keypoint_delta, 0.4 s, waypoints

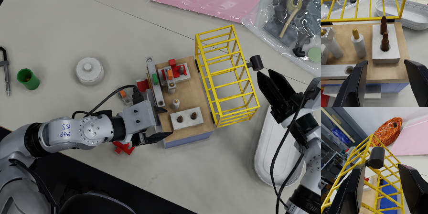R 207 718 253, -49 8 87, 69 64 33, 39. L 10 809 180, 86 47 21, 24 0 -97, 45. Camera 940, 0 97 26, 100 0 0

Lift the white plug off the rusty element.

R500500500496497499503502502 L519510504501502496499501505
